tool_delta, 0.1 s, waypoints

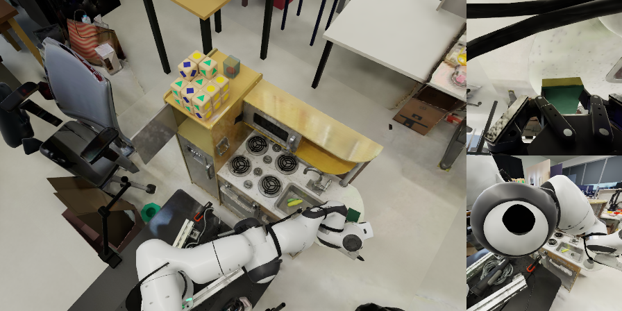R 566 1454 378, 33 84 43, -83 4 56, 52. Camera 1515, 0 89 46, 100 0 0

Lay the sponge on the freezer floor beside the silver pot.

R499501496500500500499
